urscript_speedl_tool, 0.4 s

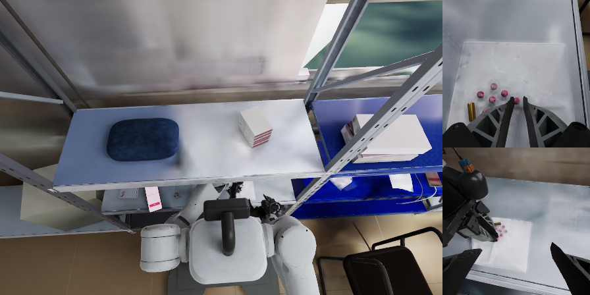R 187 1195 341, -21 58 79, 97 1 25, 82. L 111 1314 425, 49 87 6, 13 0 -99, 15. Camera 1329, 0 88 47, 100 0 0

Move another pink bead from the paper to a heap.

speedl(in_tool([0.000, 0.000, 0.000, 0.00, 0.00, 0.00]), a=5) # right
rq_move(0) # right
speedl(in_tool([-0.002, 0.001, 0.005, 0.00, 0.00, 0.00]), a=5) # left
rq_move(209) # left
